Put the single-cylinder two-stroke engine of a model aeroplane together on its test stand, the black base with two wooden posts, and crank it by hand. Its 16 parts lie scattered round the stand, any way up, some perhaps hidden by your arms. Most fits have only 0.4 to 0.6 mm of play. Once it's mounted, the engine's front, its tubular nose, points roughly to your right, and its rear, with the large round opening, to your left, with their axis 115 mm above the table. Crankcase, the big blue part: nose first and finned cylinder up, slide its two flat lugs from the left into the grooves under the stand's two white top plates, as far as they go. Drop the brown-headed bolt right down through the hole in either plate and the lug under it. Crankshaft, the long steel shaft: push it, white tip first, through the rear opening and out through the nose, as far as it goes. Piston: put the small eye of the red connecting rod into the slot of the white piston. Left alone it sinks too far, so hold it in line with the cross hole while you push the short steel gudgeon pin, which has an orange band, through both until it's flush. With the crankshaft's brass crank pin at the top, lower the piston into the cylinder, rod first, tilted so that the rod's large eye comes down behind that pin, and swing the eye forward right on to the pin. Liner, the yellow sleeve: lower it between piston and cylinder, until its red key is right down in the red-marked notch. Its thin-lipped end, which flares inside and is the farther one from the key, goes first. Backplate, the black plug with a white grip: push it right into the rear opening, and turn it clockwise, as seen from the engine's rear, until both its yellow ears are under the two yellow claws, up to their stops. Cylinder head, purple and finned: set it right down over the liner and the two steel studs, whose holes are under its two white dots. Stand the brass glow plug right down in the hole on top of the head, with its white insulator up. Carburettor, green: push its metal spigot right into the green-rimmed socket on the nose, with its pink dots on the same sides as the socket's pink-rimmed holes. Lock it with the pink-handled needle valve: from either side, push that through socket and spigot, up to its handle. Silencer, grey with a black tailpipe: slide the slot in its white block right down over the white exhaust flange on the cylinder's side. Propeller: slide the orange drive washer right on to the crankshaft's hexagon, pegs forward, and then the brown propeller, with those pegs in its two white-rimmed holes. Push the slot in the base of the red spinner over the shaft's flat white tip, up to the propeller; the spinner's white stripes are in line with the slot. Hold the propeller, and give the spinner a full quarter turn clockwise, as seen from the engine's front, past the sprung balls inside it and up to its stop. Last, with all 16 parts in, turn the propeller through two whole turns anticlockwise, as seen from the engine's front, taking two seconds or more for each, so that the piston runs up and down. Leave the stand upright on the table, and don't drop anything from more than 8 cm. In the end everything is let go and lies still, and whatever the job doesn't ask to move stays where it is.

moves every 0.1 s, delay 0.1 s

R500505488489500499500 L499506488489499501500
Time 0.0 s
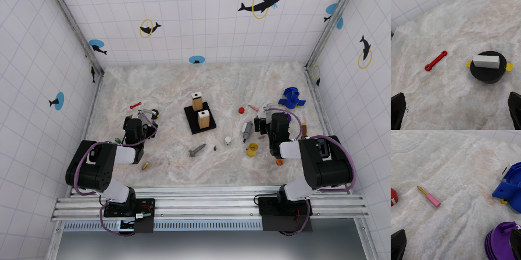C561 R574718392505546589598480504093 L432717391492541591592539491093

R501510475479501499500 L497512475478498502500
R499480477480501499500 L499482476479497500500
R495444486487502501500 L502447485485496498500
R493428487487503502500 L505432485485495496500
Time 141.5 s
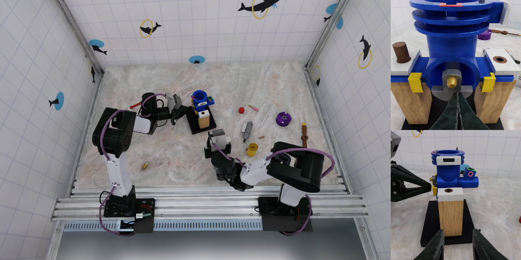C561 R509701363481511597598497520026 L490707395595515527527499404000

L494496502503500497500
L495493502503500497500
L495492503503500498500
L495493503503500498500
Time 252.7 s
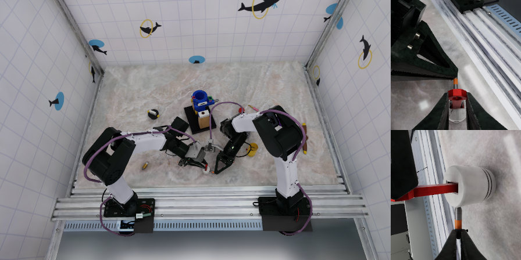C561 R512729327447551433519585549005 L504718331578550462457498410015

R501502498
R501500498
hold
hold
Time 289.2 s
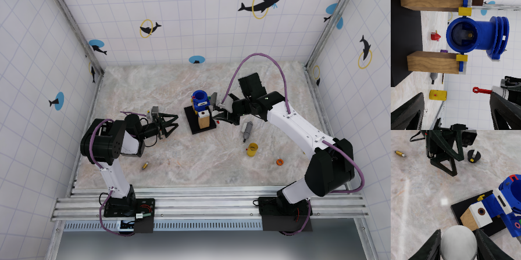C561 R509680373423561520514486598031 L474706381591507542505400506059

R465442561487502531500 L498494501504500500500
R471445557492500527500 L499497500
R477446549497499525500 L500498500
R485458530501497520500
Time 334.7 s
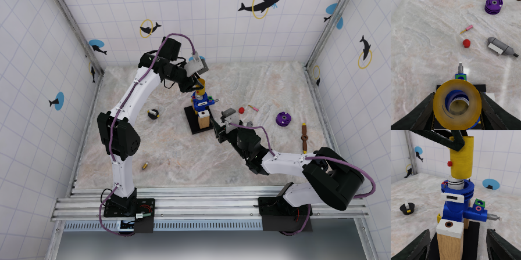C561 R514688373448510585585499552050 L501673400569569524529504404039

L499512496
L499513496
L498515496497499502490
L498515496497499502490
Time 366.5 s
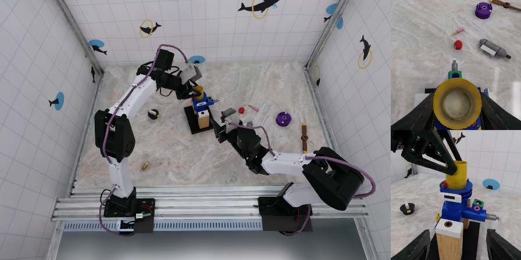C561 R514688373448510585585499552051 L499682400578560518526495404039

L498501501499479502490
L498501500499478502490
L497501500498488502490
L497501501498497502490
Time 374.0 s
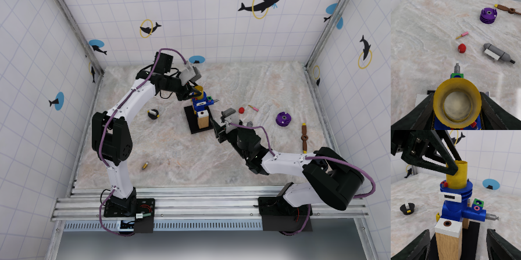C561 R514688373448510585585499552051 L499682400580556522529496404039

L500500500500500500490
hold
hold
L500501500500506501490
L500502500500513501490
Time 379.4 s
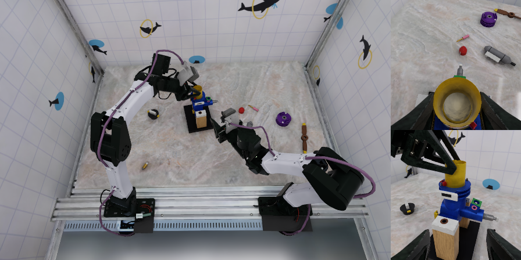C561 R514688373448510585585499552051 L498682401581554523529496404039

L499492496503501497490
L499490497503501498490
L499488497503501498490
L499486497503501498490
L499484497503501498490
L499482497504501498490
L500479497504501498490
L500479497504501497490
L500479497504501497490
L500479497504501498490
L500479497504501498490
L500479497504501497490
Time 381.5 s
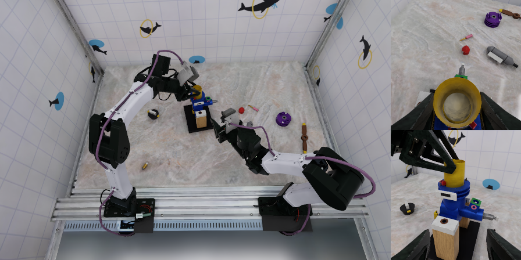C561 R514688373448510585585499552051 L498680400580554527535496406039

L501493502505490498490
L502512505501490500490
L502523507499489502490
L504523506499490502490
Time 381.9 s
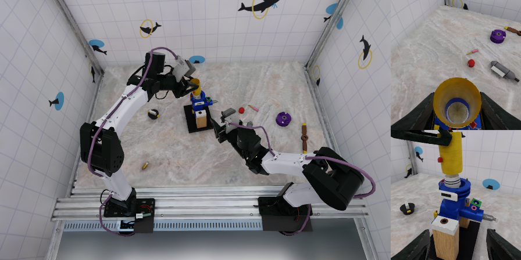C561 R514688373448510585585499552051 L496671400579548537543499410039

L504517504501491502490
L503512503503491501490
L503511504503493501490
L503512505503495501490
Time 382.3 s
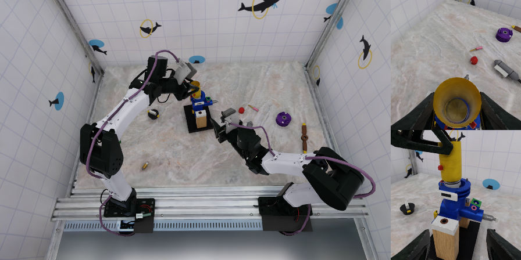C561 R514688373448510585585499552051 L496673399576550541549497413039

L504513506502497501490
L504514505502497502490
L504515504502498502490
L503512504
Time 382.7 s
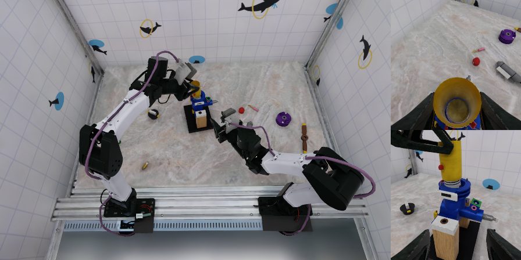C561 R514688373448510585585499552051 L496674400575550544551498414039

L502507504
L501503505
L501503503
L501504501
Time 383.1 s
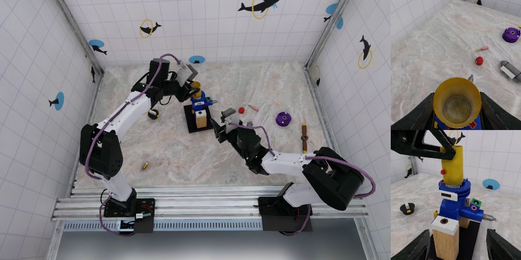C561 R514688373448510585585499552051 L497675401574549546552500415039

L501505500
L501505500
L501505500
L501505500
L501505500
L501505500
L501504500
L500504500
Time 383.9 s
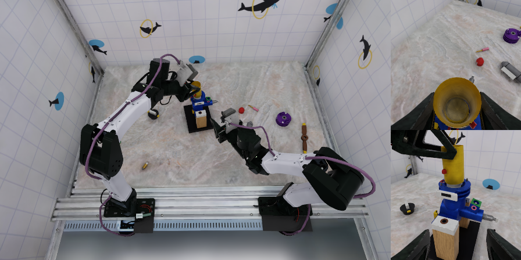C561 R514688373448510585585499552051 L497675401574549546552501415039

L500502500
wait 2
L500500498498500502490
L500499497497500503490
L501496496496500504490
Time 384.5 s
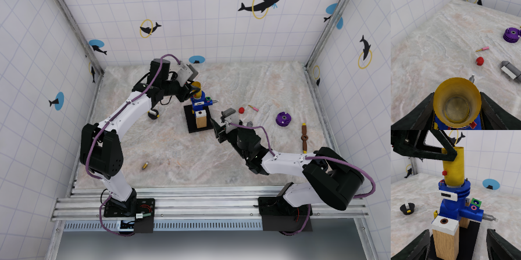C561 R514688373448510585585499552051 L497676401574549545552500415039

L501491497497500505490
L500482498499499504490
L499478498499500504490
L498472500501499502490
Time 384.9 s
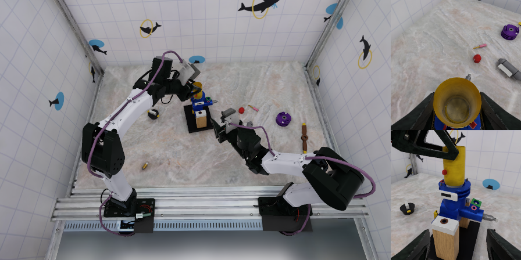C561 R514688373448510585585499552051 L498675400573553543552499415039

L498468502502499501490
L497476500
L497485500
L497494499
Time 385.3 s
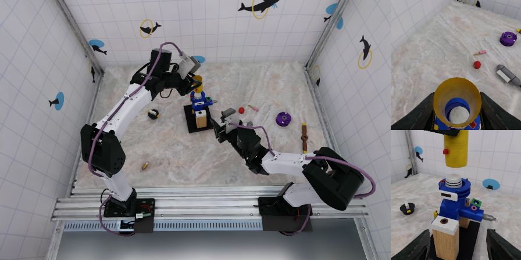C561 R514688373448510585585499552051 L498667401573552544552500415039

L497496499
L498494500
L498493501
L498493501
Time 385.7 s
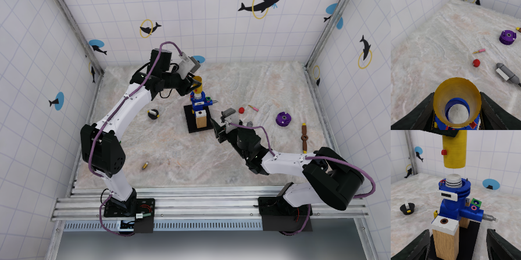C561 R514688373448510585585499552051 L498667400572553544552499415039

L499495501
L499498500
hold
hold
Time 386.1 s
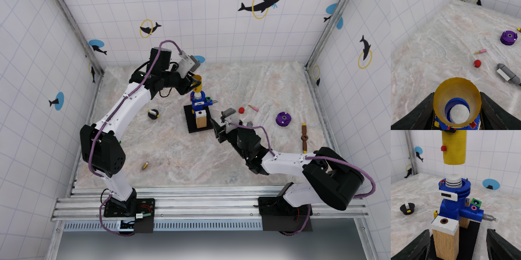C561 R514688373448510585585499552051 L498666401572553545553500415039

hold
hold
R497504500493504510500 L497498495491495495490
R494507499485507519500 L494499490481490489490
R487513497478510529500 L489499483470484484490
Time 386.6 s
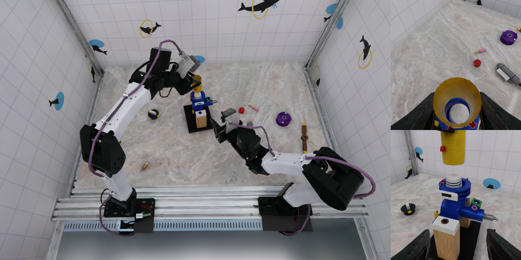C561 R513688373448511585585503552051 L498666400572554544554497416039

R482515497474512535500 L486497476464481479490
R478518496472515540500 L483494470460479477490
R478519495471517542500 L480491467458478475490
R479520492472519544500 L481490467458477474490
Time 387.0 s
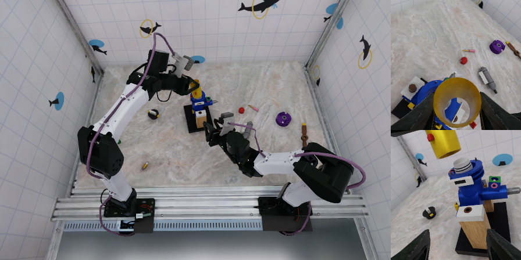C561 R505693369450516585582541541051 L495667397572556541565465433039

R481519491473520545500 L484493468458477474490
R482520488474521545500 L486501472458478473490
R482519486476521545500 L487507476458479473490
R482519483478520542500 L487521481459479473490
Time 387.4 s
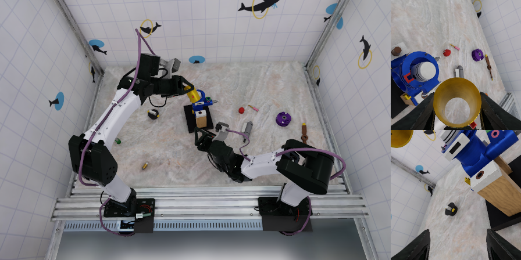C561 R496700364454520587561578514051 L490667391574555538566432469039

R483520482481519538500 L488528487461479473490
R488517485485516529500 L488540485461479474490
R493514489489514522500 L488546484461479474490
R500510496493511513500 L487548477462479475490
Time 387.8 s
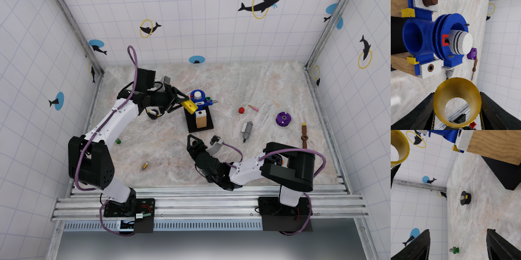C561 R488705356458521588530595492051 L484684386576556532553417518039

R504508500496508506500 L486547473463480476490
R505507503498506501500 L487540469466482478490
R505507502499505498500 L488535467469483480490
R504507502499504497500 L491524470477487484490
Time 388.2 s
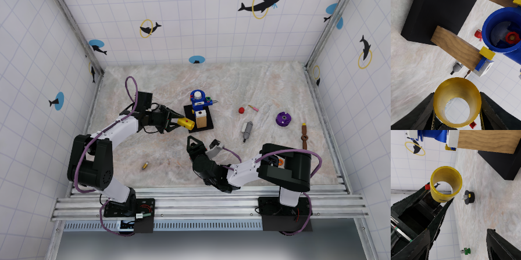C561 R488705356460520589519597487051 L478706377578556526532428562039

R504507502499504497500 L493515474482491487490
R502506501499503497500 L497501485491495490490
R502505501500502497500 L499493491496497491490
R501503500 L500491492499499493490
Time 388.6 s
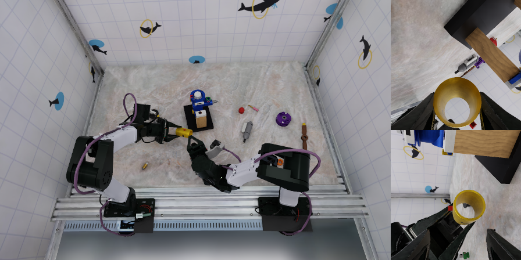C561 R489706356463521590519597485051 L476714371580556524519439577039

L500492492500500494490
L499494491499500494490
L499495490499500495490
L499495492499501496490
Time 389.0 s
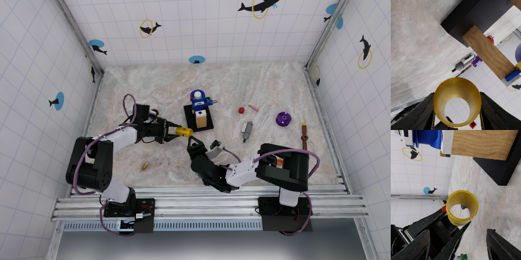C561 R489707356464521591520597485051 L476713371581553525517439577039

L500495496500501497490
L500498498
hold
hold
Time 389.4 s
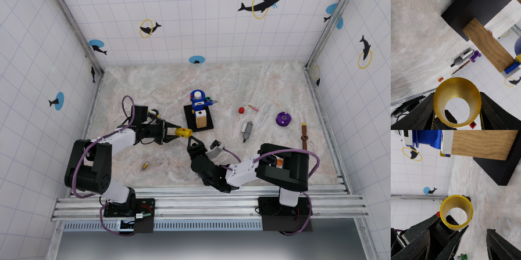C561 R489707356464521591520597485051 L476712369583551524515438577039

hold
hold
hold
R496501507
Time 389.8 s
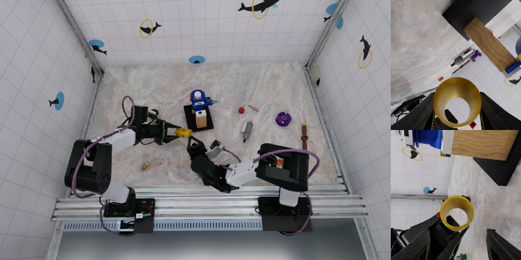C561 R489707356464521591521597485051 L476712369583551524515438577039

R493502513
R491503517
R492501518
R494499517
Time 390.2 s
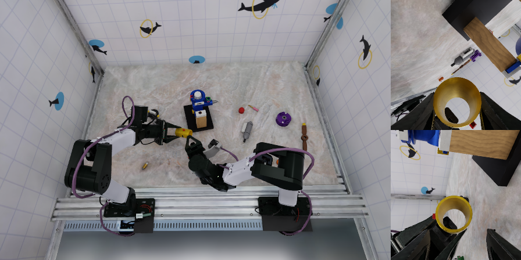C561 R487709358465522591523596485051 L476712369583551524515438577039

R494497511500498503500
R494497510500497503500
R494497510500497504500
R495497511500498504500
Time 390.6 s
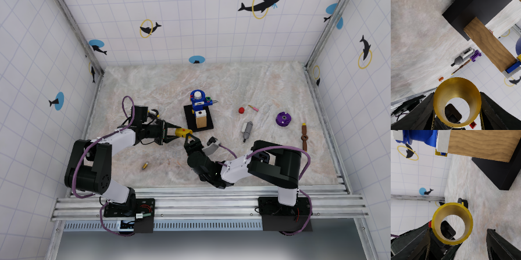C561 R486709361465523591524596485051 L476712369583551524515438577039

R494497511500498504500
R494496511500499504500
R494496510500499504500
R496496508500499504500
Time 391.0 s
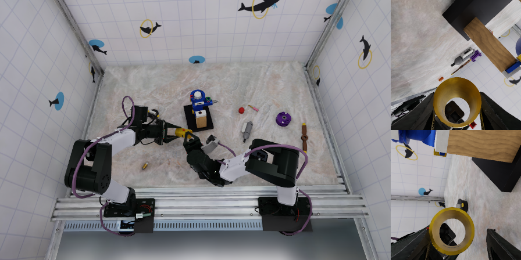C561 R486710363465523591524596485051 L476712369583551524515438577039

R497497506500498503500
R498497506500498503500
R498497505500498503500
R498497505500499503500
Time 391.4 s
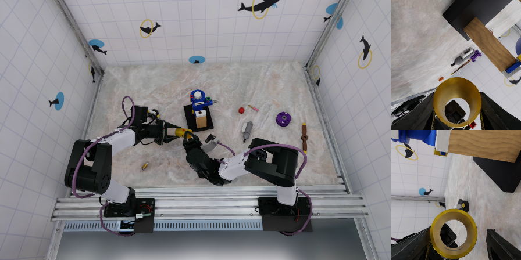C561 R485710364465523591524596485051 L476712369583551524515438577039

R498497504501499503500
R498497502
R499498501
R500498500
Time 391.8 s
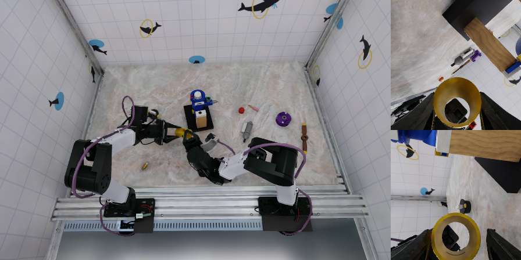C561 R485709365464522591522596486051 L476712369583551524515438577039

hold
hold
hold
hold
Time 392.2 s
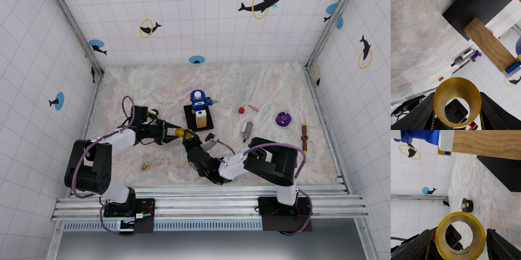C561 R484709365463521590521597486051 L476712369583551524515438577039

R501501500499500500493
R501501500499500500493
R501501500499500500486
R501501500499500500486
R501501499500500500486
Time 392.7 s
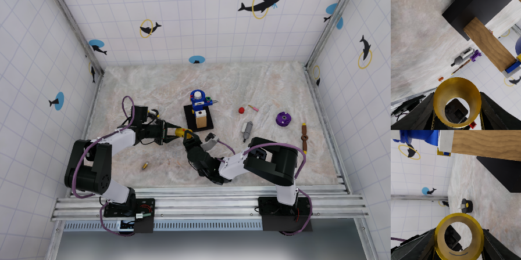C561 R484709365463521590521597486039 L476712369583550524515438577039

R501500499500500500486
R501500500500500500493
R501500500500500500493
R501500499500500500493
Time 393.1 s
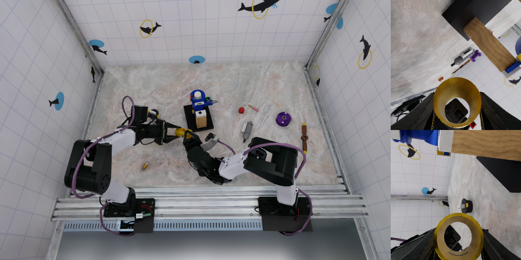C561 R484709365463521590521597486039 L476712369583550524515438577039

hold
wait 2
L500500501500500500514
L500500501500500500511
L500501501500500500508
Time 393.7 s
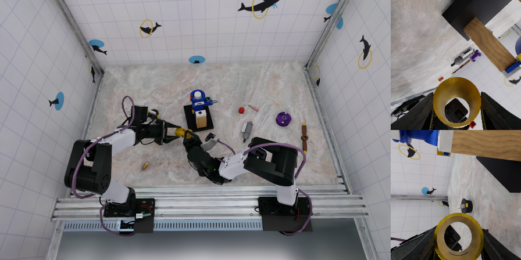C561 R485709365463522590522597486039 L476712369583550524515438577046

hold
R499498500
R499498500
R499498500
R499498500
R499498500
R499498500
R499498500
R499498500
R499498500
R499498500
R499498500
R499498500
R499498500
R499498500
R499498500
R499498500
R499498501
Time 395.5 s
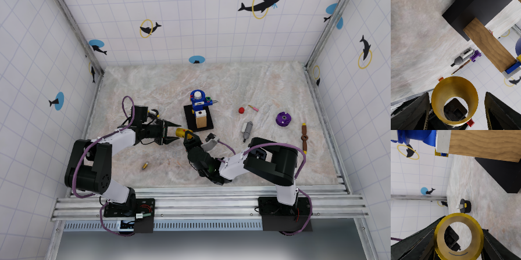C561 R485709365463522590522597486039 L476712369583551524515438577050

hold
R499498500
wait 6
L494497496499500500500
L489495493498501500500
L487494490497501501500
L491493487497502500500
L491483489500503499500
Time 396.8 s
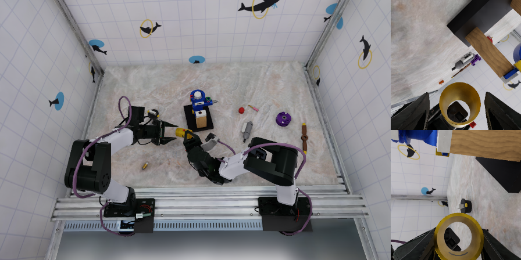C561 R485709365463522590522597486039 L472714369581553525515440579050

L488475492503502497500
L491476494503502497500
L498481493502503497500
L504487491500504497500
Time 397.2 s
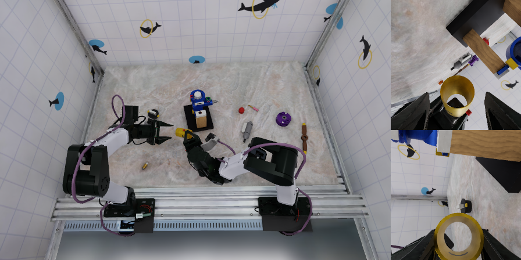C561 R485709365463522590522597486039 L468711369581552527514438578050

L504488492499504497500
L504488493499503497500
L504488493500503498500
L503490494
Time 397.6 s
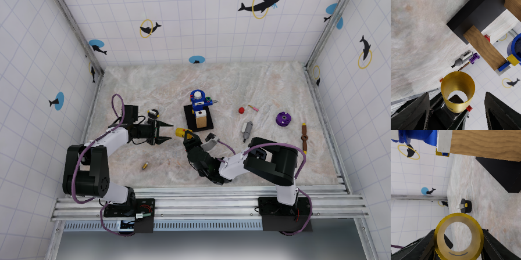C561 R485709365463522590522597486039 L468710368582552525515439578050

L503492496
L502496498
L502499499
hold
